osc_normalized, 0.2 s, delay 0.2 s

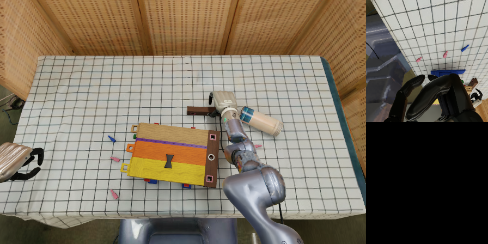R 585 -134 54, 2 63 -77, 100 -2 1, 41, tips -24 96 114, -40 130 136, -40 85 90, -52 87 72, -66 87 59. L 319 406 203, -7 -49 -87, 99 -17 1, 6, tips 13 99 102, 38 109 132, 33 85 81, 45 87 64, 61 89 53. Camera 204 -32 850, 37 1 -93, 1 -100 -1

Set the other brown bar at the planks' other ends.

[-0.001, 0.001, -0.027, 0.000, 0.000, 0.000, 0.26, 0.000, 0.000, 0.000, 0.000, 0.000, 0.000, 0.000, 0.000, 0.000, 0.000, 0.000, 0.000, 0.000, 0.000, 0.000, 0.000, 0.000, 0.000, 0.000, 0.000, 0.000, 0.92, 0.000, 0.000, 0.000, 0.000, 0.000, 0.000, 0.000, 0.000, 0.000, 0.000, 0.000, 0.000, 0.000, 0.000, 0.000]
